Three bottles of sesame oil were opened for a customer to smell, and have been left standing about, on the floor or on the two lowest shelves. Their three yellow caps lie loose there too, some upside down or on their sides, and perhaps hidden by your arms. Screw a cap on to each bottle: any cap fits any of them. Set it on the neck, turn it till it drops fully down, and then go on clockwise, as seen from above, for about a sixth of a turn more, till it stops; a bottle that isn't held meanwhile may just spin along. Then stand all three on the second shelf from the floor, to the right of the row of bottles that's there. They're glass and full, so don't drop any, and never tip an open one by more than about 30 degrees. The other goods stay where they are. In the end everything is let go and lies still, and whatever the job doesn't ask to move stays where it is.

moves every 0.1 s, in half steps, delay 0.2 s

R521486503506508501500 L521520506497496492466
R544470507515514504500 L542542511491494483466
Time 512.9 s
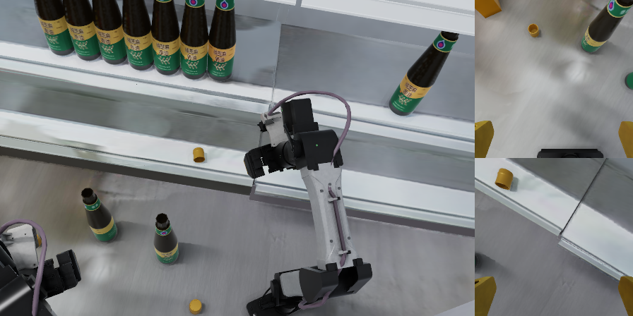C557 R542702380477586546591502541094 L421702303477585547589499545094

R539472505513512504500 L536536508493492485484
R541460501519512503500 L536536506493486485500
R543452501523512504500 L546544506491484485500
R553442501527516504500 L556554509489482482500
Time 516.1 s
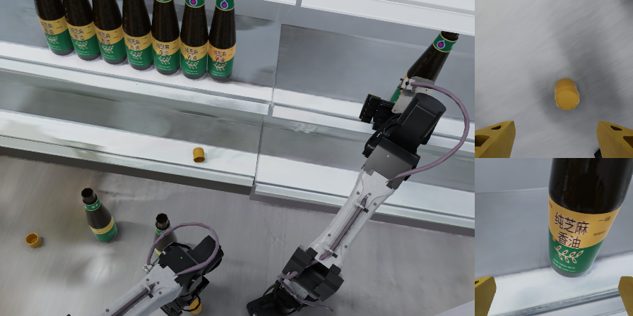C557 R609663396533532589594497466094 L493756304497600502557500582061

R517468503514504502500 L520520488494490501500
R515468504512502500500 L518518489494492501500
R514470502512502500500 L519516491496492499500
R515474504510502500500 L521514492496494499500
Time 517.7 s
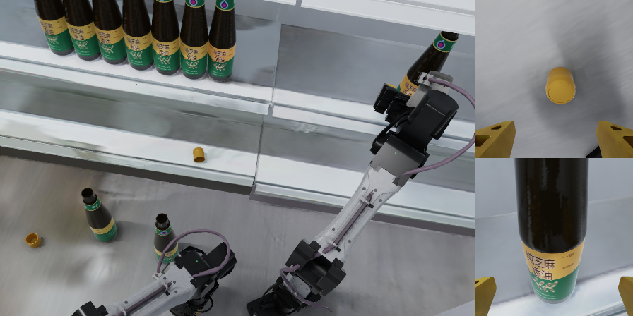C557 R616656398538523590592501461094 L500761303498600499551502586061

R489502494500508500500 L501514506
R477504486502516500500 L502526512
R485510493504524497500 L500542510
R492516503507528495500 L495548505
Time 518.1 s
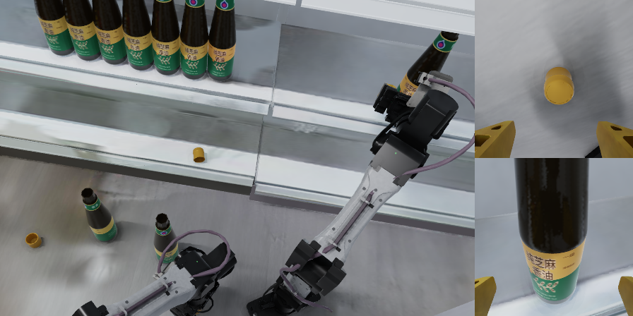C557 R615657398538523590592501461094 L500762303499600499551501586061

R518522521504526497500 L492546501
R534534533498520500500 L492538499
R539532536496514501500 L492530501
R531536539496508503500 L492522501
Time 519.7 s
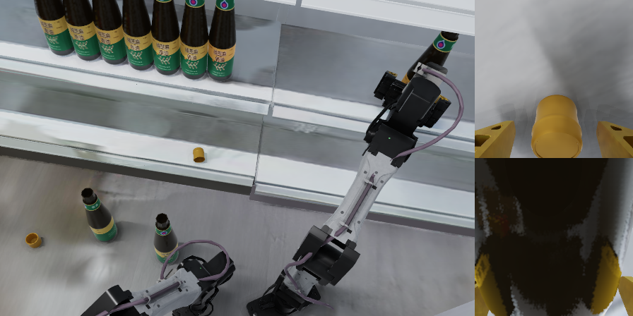C557 R622661410549517585587502450094 L501777304498600499551502586061

R496496503 L496502503
R498496502 L497502505
L496502503
L496500503
L496500503
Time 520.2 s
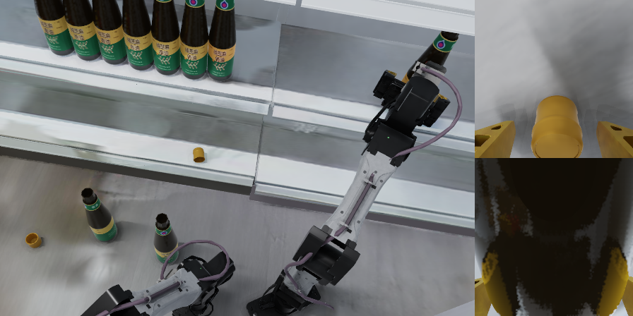C557 R621661411550517585586501449094 L500777304498600499551502586061

hold
hold
hold
hold
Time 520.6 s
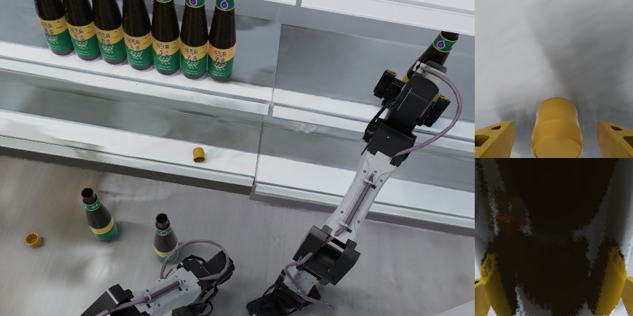C557 R622661411550517585586501449094 L500777304498600499552502586061

R500500500500500500460 L500500500500500500460
R500500500500500500460 L500500500500498500460
R500500500500500500460 L500500500500498500462
R500500500500500500460 L500500500500498500469
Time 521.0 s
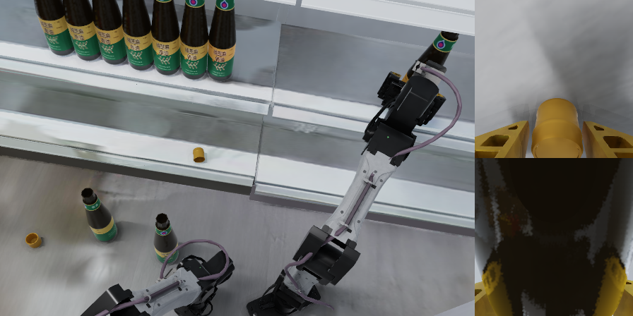C557 R621660411550516585586501449059 L500777304498600499552502585033

R500500500500500500460 L500500500500498500469
R500500500500500500460 L500500500500498500469
R496488478 L500482502
R495476458 L503464504
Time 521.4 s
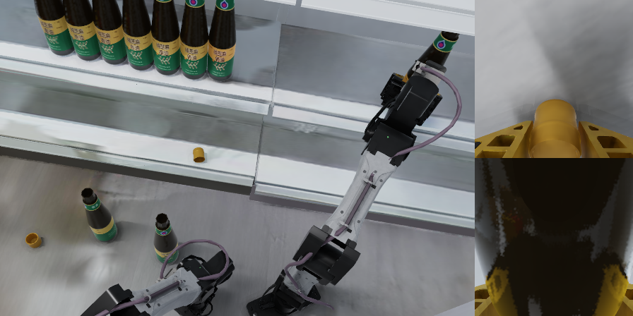C557 R621660411550516585586501449059 L500777304498600499552502585033

R491476433 L506444511506496497490
R485476415 L519424525512496490490
R480478398 L522410533516492485490
R478478392506498497490 L520406533518490485490
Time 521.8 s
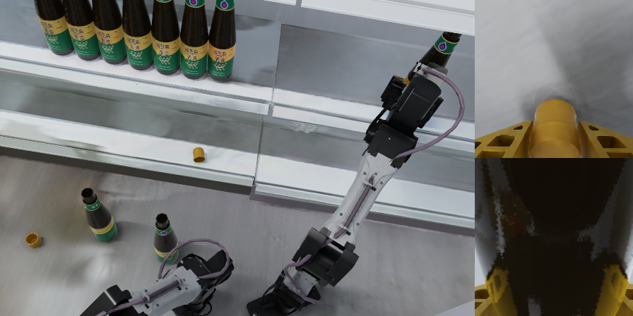C557 R621660405550520584586501448059 L499773303495600496551505586033

R475478415507496495490 L517424528516490487490
R470478418507494495490 L515432526514490487490
R465480417507492495490 L510432525514490489490
R461480403507490495490 L509424527516490489490
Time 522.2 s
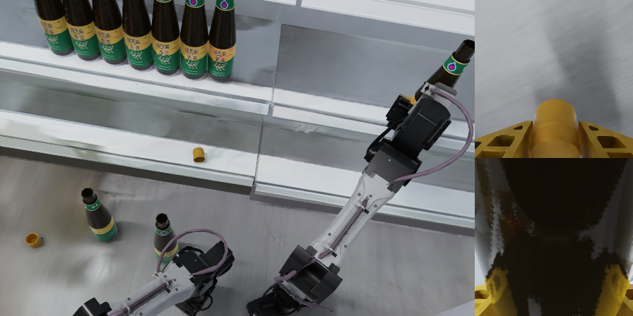C557 R621660392552520583584501446059 L500763306500600501548499588033

R463470425511490492490 L510436525516492489490
R438474446512478488490 L508436525516490489490
R414490458508466488490 L504434524514488489490
R401506456506460489490 L503422528518488489490
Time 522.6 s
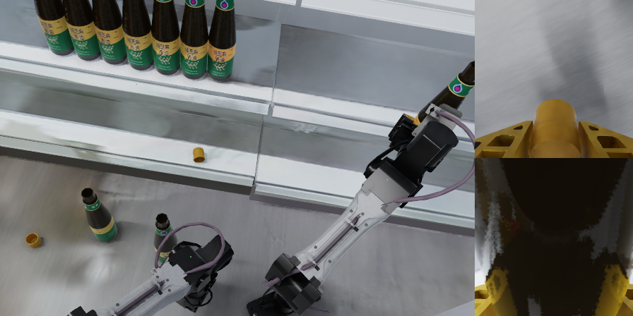C557 R620663380552523582584502446059 L501756308504600505546494589033

R422494469508468488490 L504436526516490489490
R415498480508466486490 L504436524516490489490
R411510487508460486490 L500432524516488489490
R406522486506458489490 L500422526518488489490
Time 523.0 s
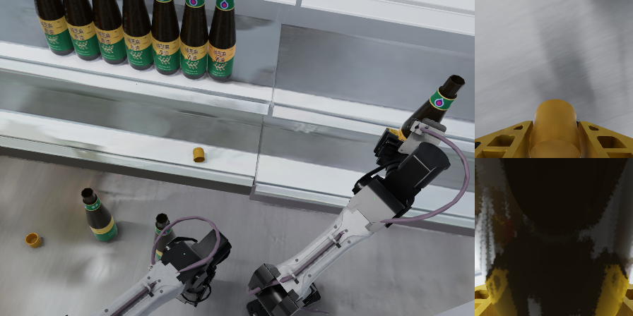C557 R610666375540522589591501458059 L502749310508599509541489591033

R403524488508456486490 L499414529520488486490
R399524491508454486490 L497414529520488486490
R401526493508456486490 L497418529520488486490
R402528496508454488490 L496418527520486486490
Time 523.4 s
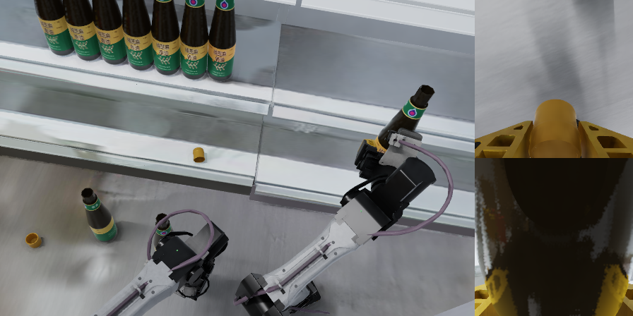C557 R600674374527522594596500473059 L502741313511598514536483592033

R404532498508454488490 L496416525520486484490
R407532500509452490490 L494418525520486484490
R407534500509452490490 L494416525520488484490
R404536498509450490490 L494414523520488484490
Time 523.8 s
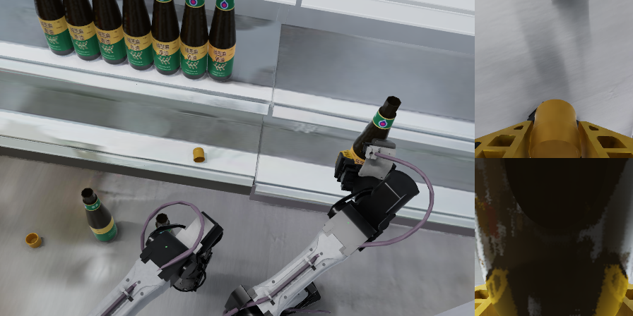C557 R589682375510523597599498490059 L502732317516596521530475592033

R408532497509452490490 L495418521520488484490
R410534495510452490490 L495420519518488485490
R410538493510452490490 L493422517518490485490
R415536492511454492490 L493428515516490487490
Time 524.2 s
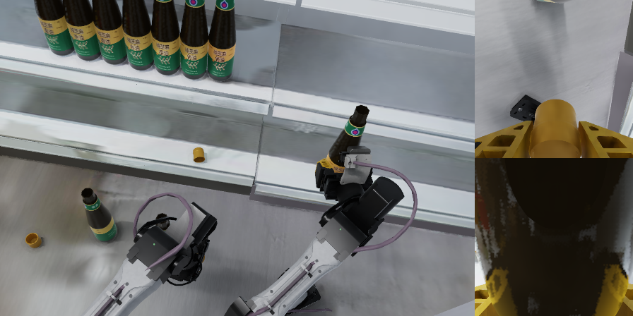C557 R577691376489523597599495512059 L501721322521593529522466591033

R415536492511452494490 L494434511514492487490
R415538490511450494490 L493434509514492487490
R421536487510454496490 L495440509514492487490
R418536486511454496490 L497450505512494490490
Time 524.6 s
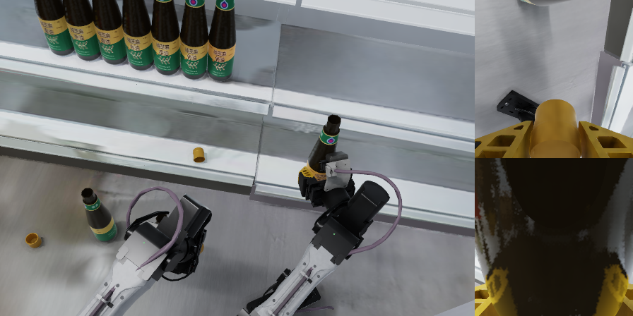C557 R568699377474524594596493529059 L501715325523591535517461590033

R416536484513452494490 L496458501509496490490
R422534483511454496490 L496462499509496492490
R424536481512454498490 L498466498509498492490
R421538477512452498490 L499470496507498493490
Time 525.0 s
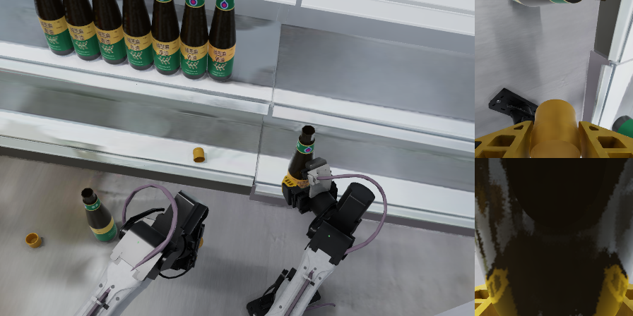C557 R556709377455525586587490549059 L500711327525589538514458590033

R427536474510454500490 L499470496507498493490
R427536474510452498490 L499470496507498495490
R423536475514450498490 L499470496507498495490
R427530476514454500490 L499474496507498495490
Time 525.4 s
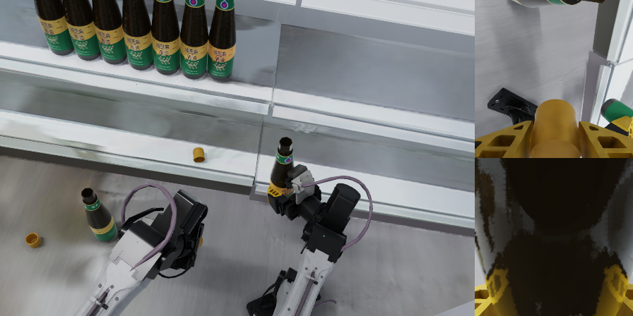C557 R548717376442526577578489562059 L500710327525589538514458590033

R428538472508454501490 L499484496
R428542470506452501490 L500494498
R434536471506456501490
R435538466508456501490
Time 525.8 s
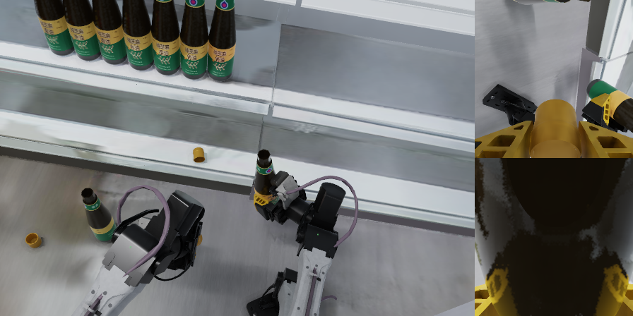C557 R536726375427528563561483578059 L500707326527587542511454588033

R432538461510454500490
R436534460509458503490
R438536456509458503490
R437540452506456501490
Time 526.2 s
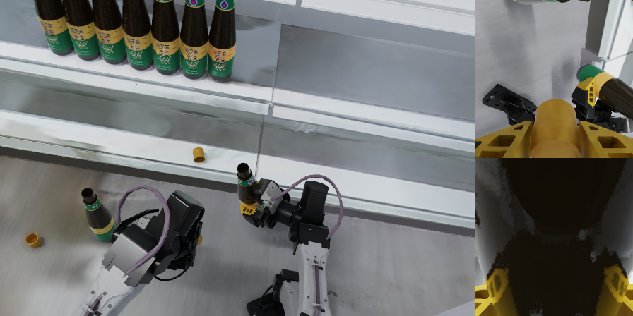C557 R526735372418531548544481588059 L500707326527587542511454588033

R443536451504458501490
R446536446507458503490
R446536442509458503490
R449534440507460503490
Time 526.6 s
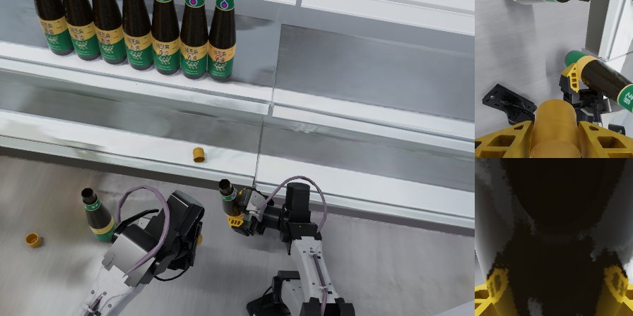C557 R517743367412535532526480594059 L500707326527587542511454588033

R455534437505460503490
R461528440505464505490
R466522443505466505490
R471516448503470508490
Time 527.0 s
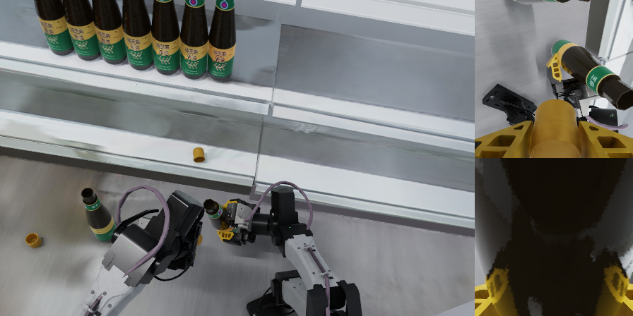C557 R510751360409539516507477597059 L500707326527587542511454588033

R476510453503474508490
R480506457502478510490
R483502460500480510490
R485500462498482511490
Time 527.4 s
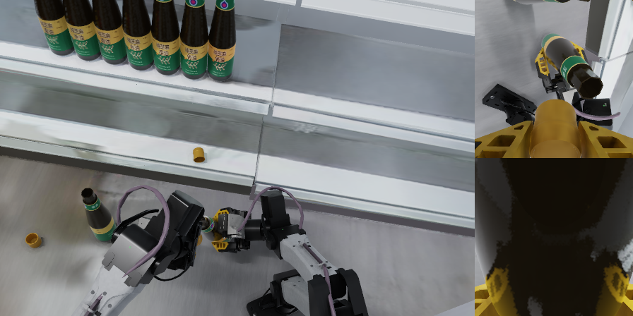C557 R506755356409541508497474597059 L500707326527587542511454588033

R488498464498482511490
R487498462498482511490
R488498464498482511490
R488496466498484513490
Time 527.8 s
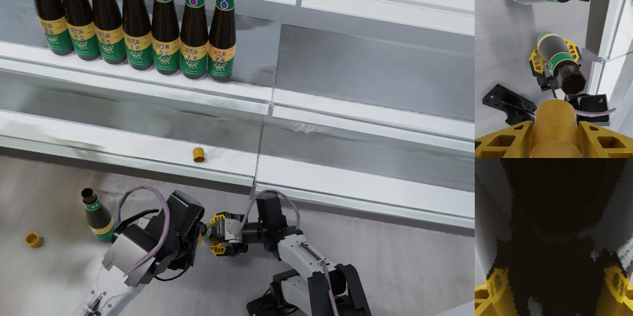C557 R505757354409542504492474596059 L500707326527587542511454588033

R491492471496486513490
R493490473496488513490
R493488473496488513490
R493486473496490513490
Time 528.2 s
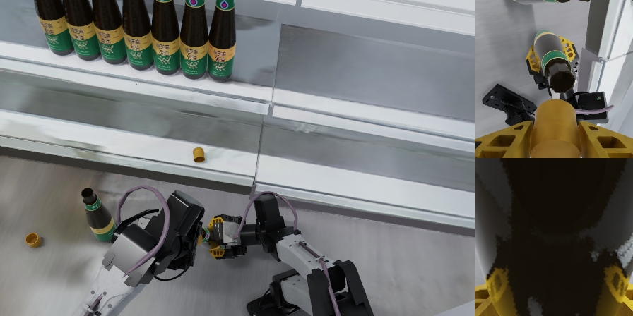C557 R504759352410543502489473596059 L500707326527587542511454588033

R494486475494490513490
R494484477496490513490
R493480483496490513490
R493482485498492511490
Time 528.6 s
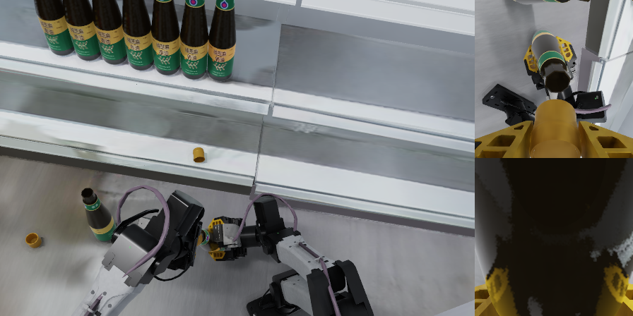C557 R504759351409542500488474596059 L500707326527587542511454588033

R496488490497494509490
R499494494
hold
hold
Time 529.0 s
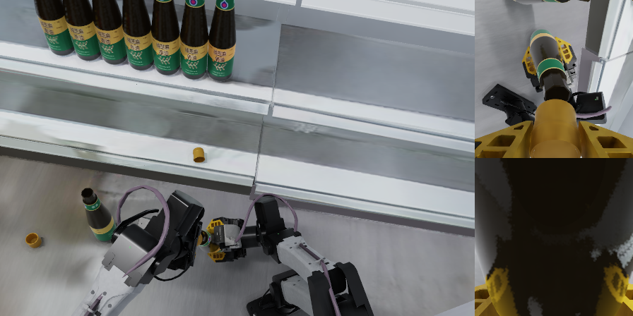C557 R503757349407537497486474595059 L500707326527587542511454588033

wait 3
L502502500500500502490
L504504499501500504490
L504510501
L505512503
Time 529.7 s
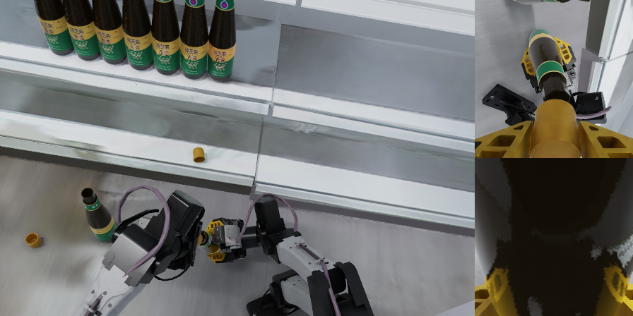C557 R503757349407537496486474596059 L500707326527587541511454588033

L503518506
L503526506
L501534504
L500536502
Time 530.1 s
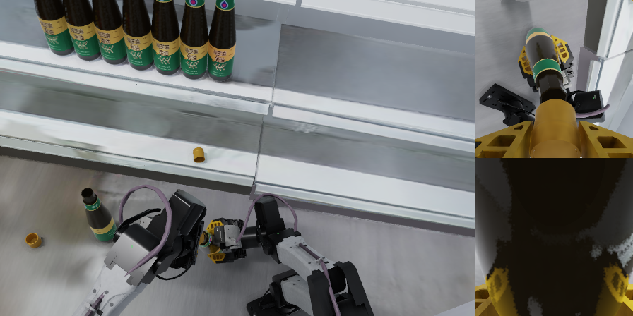C557 R503757348407537496485474596059 L501708328528586542511453588033

L503536504
L503534506
L506534509490498510490
L506536513480498516490
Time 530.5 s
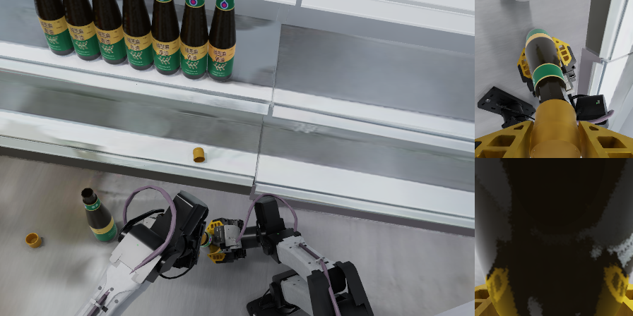C557 R503757348407537496485474596059 L502711329527586542511454588033

L509536515478500516490
R498494500 L510530512484500513490
R498492498 L508520511487500508490
R498492498 L508514509491502506490
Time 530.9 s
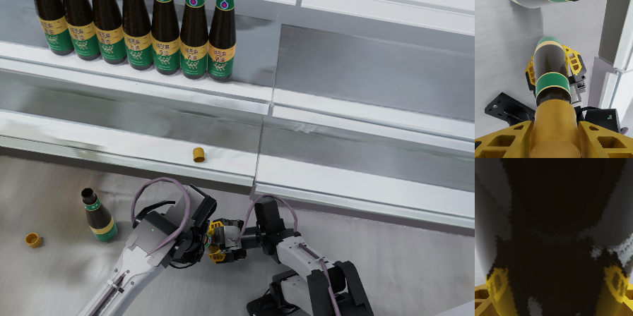C557 R503758349408539497486474595059 L502717331519593532514465593033

R498492498 L507512507
R498492500 L507516507
R498494500 L508524509
R498494500 L508524509
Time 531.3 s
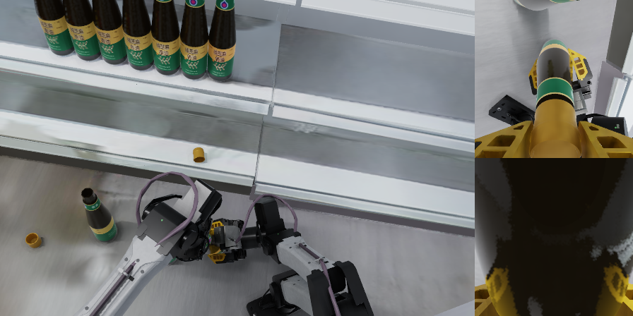C557 R503758349408538497486474596059 L503718331517594529515468594033

R498494500 L505524507499506504490
R498494500 L505526505499514506490
R498494500 L505526505504536513490
R498494500 L505526505508558521490
